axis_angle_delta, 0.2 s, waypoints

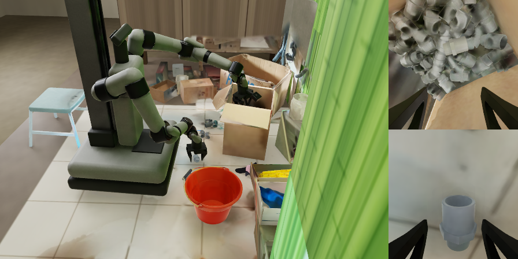R 310 78 21, -1 -2 -100, 95 32 -2, 59. L 555 263 270, 13 2 -99, -64 -77 -10, 59. Camera 448 -1290 1165, -9 82 -56, 99 11 0

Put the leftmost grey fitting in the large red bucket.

right position: 0.1 0.3 -0.1; rotation: 0.78 -0.44 0.44 1.2; gripper: 1.7
left position: -0.6 0.1 3.8; rotation: 0.10 -0.99 0.12 0.4; gripper: 5.9
